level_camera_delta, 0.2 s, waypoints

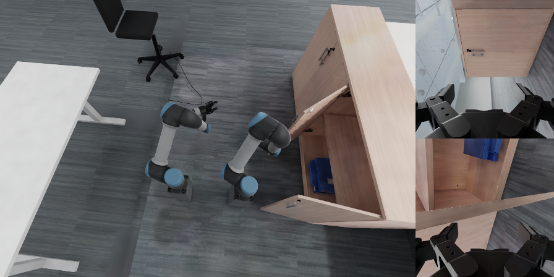R 615 1441 704, 75 65 16, -63 76 -14, 85. L 75 1308 898, 92 0 40, 0 100 0, 85. Camera 1855, 0 91 42, 100 0 0

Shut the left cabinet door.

R508497489501501500501 L500500500500500500501
